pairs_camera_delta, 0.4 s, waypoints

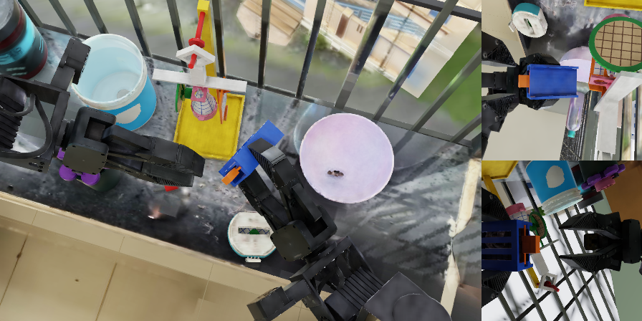R 11 -9 761, -55 -83 9, 39 -35 -85, 56. L -67 14 719, 91 28 30, 39 -35 -85, 35. Camera 891, 0 -29 -96

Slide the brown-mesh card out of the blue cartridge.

R: position x=+0 y=+0 z=+0 rotation rx=+0.0 ry=-0.1 rz=-0.1 grip=-41 | L: position x=+37 y=+8 z=+11 rotation rx=-0.2 ry=+0.0 rz=+0.3 grip=+1
